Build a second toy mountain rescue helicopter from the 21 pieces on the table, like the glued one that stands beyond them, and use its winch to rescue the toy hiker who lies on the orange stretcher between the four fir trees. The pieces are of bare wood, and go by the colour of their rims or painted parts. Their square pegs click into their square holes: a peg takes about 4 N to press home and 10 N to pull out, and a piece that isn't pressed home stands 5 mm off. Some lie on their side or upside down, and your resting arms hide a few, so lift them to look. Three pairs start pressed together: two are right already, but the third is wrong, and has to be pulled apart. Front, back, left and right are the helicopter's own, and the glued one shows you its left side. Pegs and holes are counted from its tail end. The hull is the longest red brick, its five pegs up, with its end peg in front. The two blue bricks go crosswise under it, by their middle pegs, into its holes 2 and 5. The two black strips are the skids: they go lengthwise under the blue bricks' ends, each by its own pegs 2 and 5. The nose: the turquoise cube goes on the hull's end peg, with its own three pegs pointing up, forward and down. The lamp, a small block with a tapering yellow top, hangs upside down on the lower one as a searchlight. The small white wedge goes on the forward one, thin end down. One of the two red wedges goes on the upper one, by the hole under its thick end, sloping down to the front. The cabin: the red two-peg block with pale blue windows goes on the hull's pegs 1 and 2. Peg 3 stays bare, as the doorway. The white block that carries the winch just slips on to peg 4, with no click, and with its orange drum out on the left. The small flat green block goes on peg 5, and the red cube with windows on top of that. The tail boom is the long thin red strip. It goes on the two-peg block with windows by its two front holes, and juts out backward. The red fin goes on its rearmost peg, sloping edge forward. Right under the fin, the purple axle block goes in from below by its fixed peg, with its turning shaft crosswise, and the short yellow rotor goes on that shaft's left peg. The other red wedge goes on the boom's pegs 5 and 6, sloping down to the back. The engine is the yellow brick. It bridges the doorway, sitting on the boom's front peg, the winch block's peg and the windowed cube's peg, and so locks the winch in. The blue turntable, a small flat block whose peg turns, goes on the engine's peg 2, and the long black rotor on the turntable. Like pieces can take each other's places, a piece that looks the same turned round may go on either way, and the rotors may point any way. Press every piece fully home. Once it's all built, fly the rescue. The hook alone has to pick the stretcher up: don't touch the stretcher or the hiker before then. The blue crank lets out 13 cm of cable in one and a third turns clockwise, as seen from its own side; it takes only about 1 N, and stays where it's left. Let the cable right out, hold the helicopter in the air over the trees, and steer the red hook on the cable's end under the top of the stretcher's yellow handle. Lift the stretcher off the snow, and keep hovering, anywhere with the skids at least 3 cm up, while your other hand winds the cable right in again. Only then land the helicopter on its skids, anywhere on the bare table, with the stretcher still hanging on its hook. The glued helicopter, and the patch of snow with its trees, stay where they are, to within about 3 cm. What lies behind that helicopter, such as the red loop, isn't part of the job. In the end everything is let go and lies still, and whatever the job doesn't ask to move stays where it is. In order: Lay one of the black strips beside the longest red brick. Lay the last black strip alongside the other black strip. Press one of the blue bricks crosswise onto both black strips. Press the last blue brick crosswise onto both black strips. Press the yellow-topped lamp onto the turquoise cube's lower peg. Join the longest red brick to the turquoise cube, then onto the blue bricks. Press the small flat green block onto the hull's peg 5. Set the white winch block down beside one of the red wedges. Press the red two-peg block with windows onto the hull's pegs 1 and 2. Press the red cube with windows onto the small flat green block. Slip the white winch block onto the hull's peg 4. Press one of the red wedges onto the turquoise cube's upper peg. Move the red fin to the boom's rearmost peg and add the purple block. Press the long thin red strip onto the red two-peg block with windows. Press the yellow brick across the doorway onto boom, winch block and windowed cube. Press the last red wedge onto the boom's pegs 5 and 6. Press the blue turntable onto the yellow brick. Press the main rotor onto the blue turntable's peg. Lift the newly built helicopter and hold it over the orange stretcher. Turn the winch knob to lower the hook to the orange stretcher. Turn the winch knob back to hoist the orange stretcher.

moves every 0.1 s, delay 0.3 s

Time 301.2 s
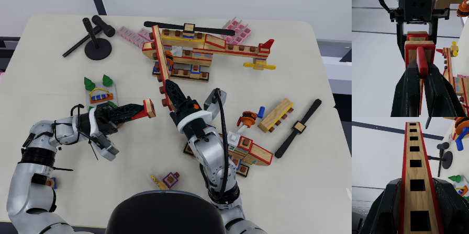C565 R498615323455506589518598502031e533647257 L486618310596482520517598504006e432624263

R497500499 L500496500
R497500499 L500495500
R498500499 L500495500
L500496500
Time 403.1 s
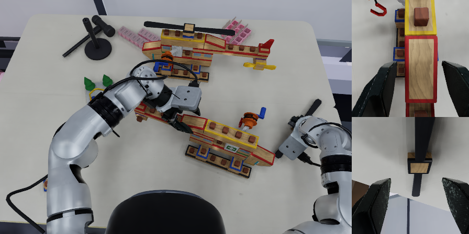C565 R596664316534587536427501568055e577615256 L516640310567569473463500407049e458605284

L483474494495498491506
L473478489492496486506
L481486489493497488500
L483491486494498488500
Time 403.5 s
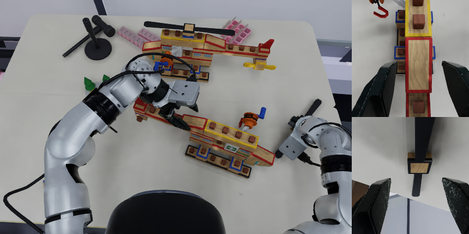C565 R596664316534587536427501568055e577615256 L513634310567569473463500407050e456602284

L477494485494497486500
L474495487495495486500
L477494486496495484500
L475495485496493482500
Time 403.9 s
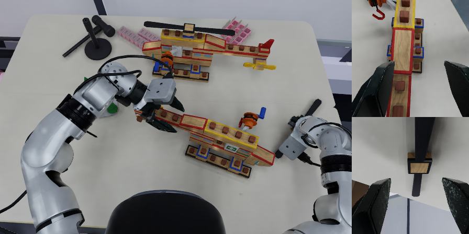C565 R596664316534587536427501568055e577615256 L504631307576558472469495405054e445604280

L473497487495490480500
L479496489496489480500
L483496491496487481500
L482497493496486482500
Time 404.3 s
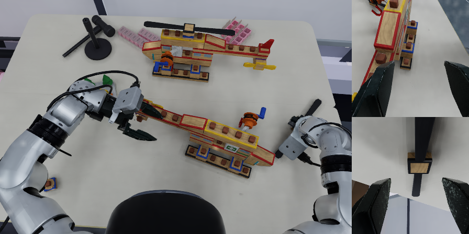C565 R596664316534587536427501568055e577615256 L492633303587543476478492403054e434608271

L482497494496485483500
L481497495496484484500
L480497495496482486500
L481498495496481487500
